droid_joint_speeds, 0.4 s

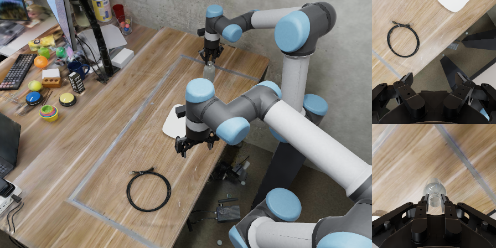R joints -209 -76 106 -120 -90 13, 539 -393 145, 0 0 -100, -67 -74 0, 23. L joints -204 -117 116 -88 -91 19, 322 247 317, -1 -1 -100, -68 -73 1, 85. Camera 112 772 1162, 27 -56 -78, -90 -44 1

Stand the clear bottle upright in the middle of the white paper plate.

[0.06, -0.18, -0.19, 0.36, 0.00, 0.06, 1.00, 0.00, 0.00, 0.00, 0.00, 0.00, 0.00, 0.00]
